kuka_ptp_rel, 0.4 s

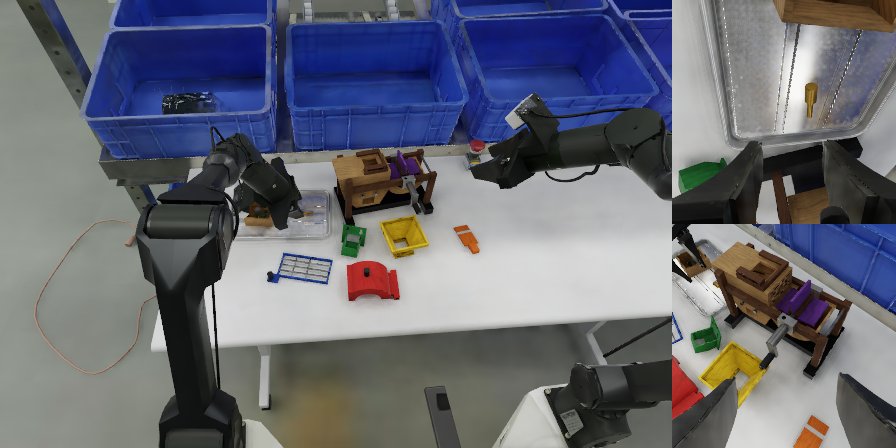R joints -7 77 -63 49 52 -70, 357 -194 253, 56 53 -64, 69 -73 0, 59. L joints -8 121 -90 -32 54 -78, 451 150 69, 18 -43 -88, 98 1 20, 35. Camera -137 126 733, 62 -7 -78, -11 -99 0

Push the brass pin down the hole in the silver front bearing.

R: PTP_REL {A1 -0.01, A2 0.10, A3 -0.01, A4 -0.04, A5 -0.07, A6 0.10}
R: GRIP(60.2)
L: PTP_REL {A1 1.57, A2 7.56, A3 -13.02, A4 3.98, A5 6.72, A6 -8.22}
L: GRIP(34.2)
